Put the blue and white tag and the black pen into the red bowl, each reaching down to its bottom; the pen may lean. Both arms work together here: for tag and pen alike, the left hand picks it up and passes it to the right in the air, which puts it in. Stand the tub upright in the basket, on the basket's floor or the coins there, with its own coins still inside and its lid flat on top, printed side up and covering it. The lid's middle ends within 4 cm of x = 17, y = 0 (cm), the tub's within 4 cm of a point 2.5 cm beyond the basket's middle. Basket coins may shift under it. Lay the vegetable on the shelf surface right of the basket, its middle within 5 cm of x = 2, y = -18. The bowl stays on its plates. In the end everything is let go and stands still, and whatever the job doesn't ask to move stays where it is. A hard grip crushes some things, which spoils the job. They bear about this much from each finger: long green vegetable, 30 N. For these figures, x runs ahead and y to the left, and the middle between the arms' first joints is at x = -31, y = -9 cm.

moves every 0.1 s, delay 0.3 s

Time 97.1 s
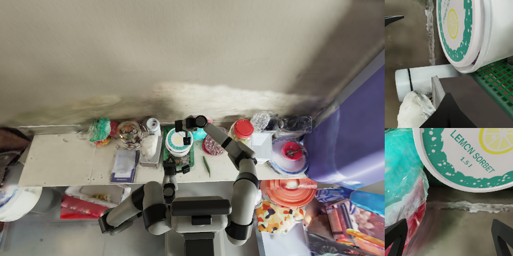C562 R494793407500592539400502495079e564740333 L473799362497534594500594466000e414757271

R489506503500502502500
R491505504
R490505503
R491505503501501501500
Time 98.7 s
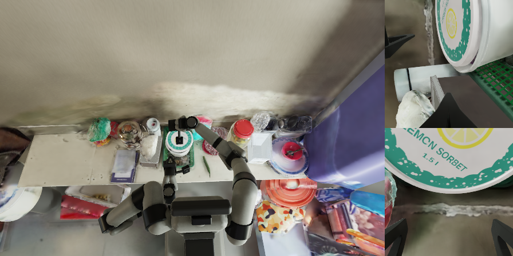C562 R485796409499591541400501497079e554741335 L473799362497534594501594466000e414757271

R497520522500500500490
R498518521500500500494
R494513516
R492511515
R495508510
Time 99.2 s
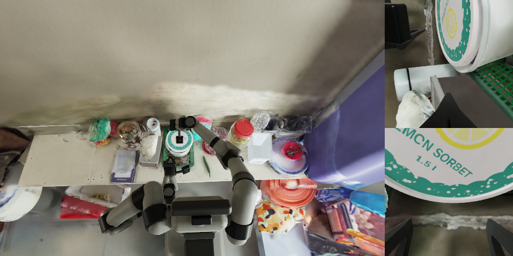C562 R486805415500592540400501499069e548740336 L473799362497534594501594466000e414757271

R497507504
R497507503
R499504502
R499502499
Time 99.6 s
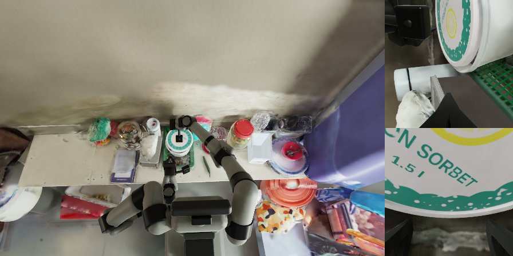C562 R484810418499591541400500498069e541738337 L473799362497534594501594466000e414757271

R498502497
R498500495
R500501493
R503502492
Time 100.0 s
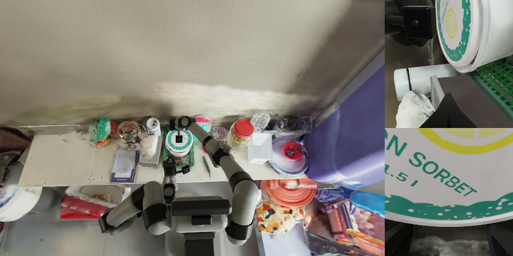C562 R484811419499591541400500497069e539738337 L473799362497534594501594466000e414757271

R503502493
R502501495
R502502494
R501501493
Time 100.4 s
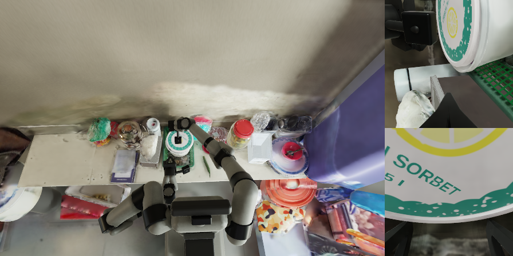C562 R482811416498591542400500496069e542740336 L473799362497534594501594466000e414757271

R502502494
R502502497
R503501499
R502501499
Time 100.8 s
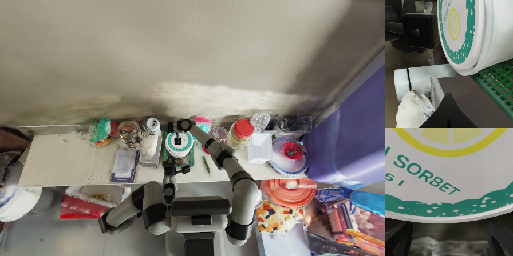C562 R482811414498591542400500496069e544742335 L473799362497534594501594466000e414757271

R502501499
R502501499
R502501499
hold
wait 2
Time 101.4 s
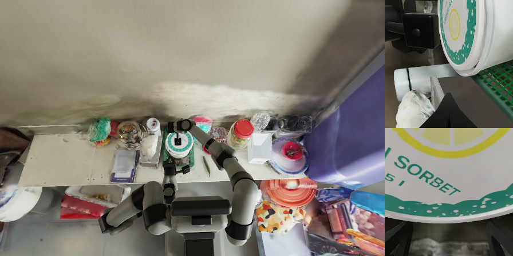C562 R482811414499591542400500497069e544742335 L473799362497534594501594466000e414757271

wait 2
R499488500
R498475501
R498470490500501507460
R499472479499501514460
R505481471498502517464
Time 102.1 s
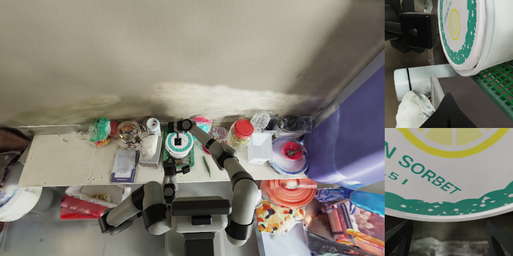C562 R482810413499591541400500498069e547743335 L473799362497534594501594466000e414757271

R511496466496503516485
R513498469497503516500
R511495474498502518500e534525472
R516497481498502519500e531522471
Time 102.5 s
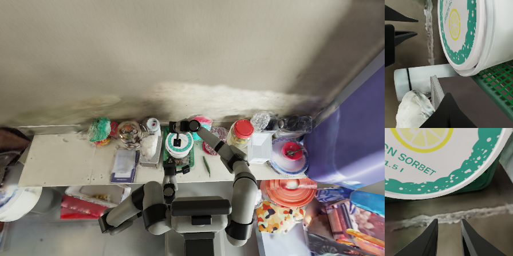C562 R481798403479590539403477499019e562749330 L473799362497534594501594466000e414757271

R522500486497502518500
R525502489497502518500
R526500492498502518500
R526500492498502518500
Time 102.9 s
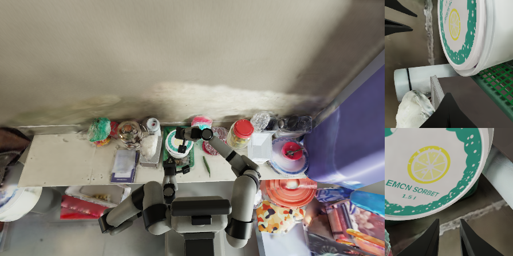C562 R486796393457583535411454502019e575757319 L473799362497534594501594466000e414757271

R525501490497501518500
R524501490498501519500
R524501490498501519500e513510474
R522506489498501517500e508512476
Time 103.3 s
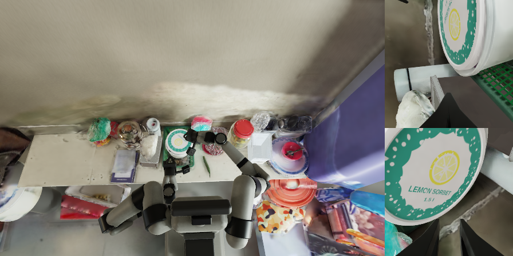C562 R496796391438571534427433507019e585760310 L473799362497534594501594466000e414757271

R518509490498501515500
R513509492498501512500
R512509496499501509500
R509506497500500507500
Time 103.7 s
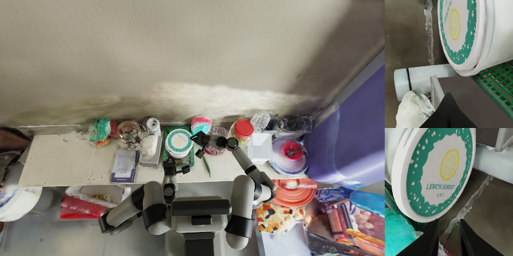C562 R504797387423555533445417510019e590763302 L473799362497534594501594466000e414757271

R507506498500500506500
R508505499500501504500
R507505499500501504500
R506504499500500505500
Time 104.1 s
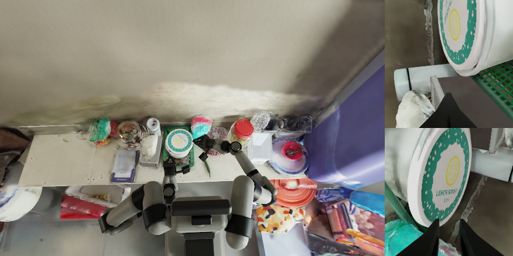C562 R507800385418547532455412513019e591765298 L473799362497534594501594466000e414757271

R507506500500500504500
R506504501
R502500501
R501498502
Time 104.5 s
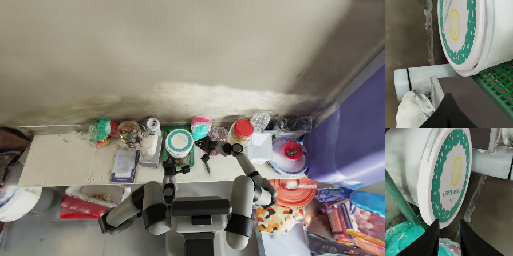C562 R510803384416543532460410514019e590766297 L473799362497534594501594466000e414757271

R501498502
R501497502
R501498502
R500498502
hold
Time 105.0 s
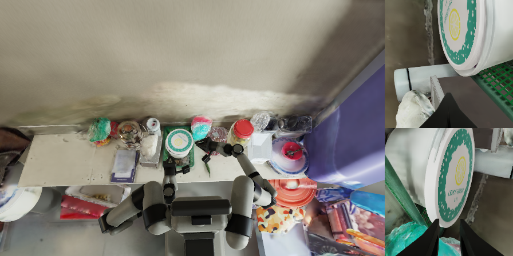C562 R510803384415542532460409514019e590766296 L473799362497534594501594466000e414757271

hold
hold
hold
hold
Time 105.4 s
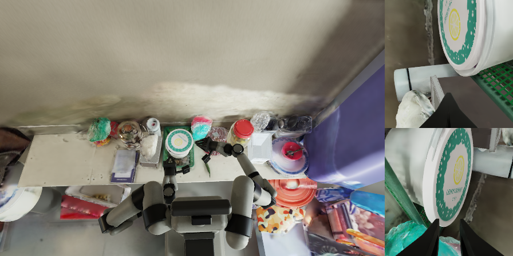C562 R510803384415542532461409514019e589768297 L473799362497534594501594466000e414757271

R496507501502500507500
R492514501504499511500
R491516499502499510500
R490511498501499507500
R491506501502500505500
R492507501502500504500
R492506500501499504500
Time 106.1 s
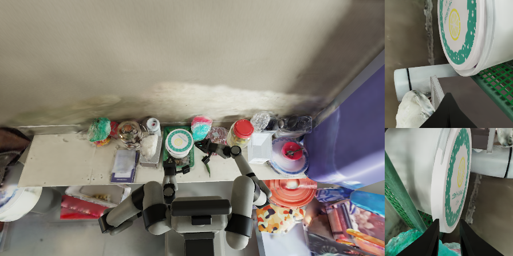C562 R508808384410529533472404509019e584771297 L473799362497534594501594466000e414757271

R495504499
R493501500e489507499
R492499502e488508498
R491500503
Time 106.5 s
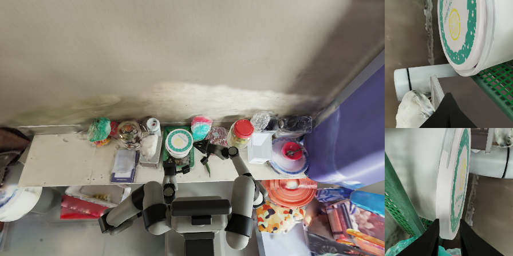C562 R506811385409525533477403508019e580773298 L473799362497534594501594466000e414757271

R493503499
R496504498
R498504498
R498503498
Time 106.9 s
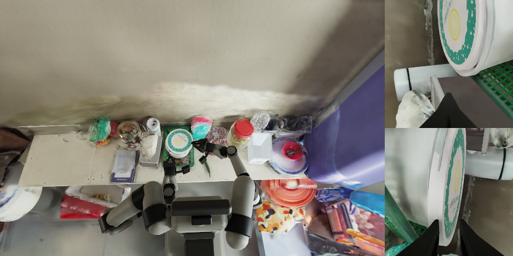C562 R503809386409523533478403507019e577774299 L473799362497534594501594466000e414757271

R498503498
R498503498
R498502498
hold
hold
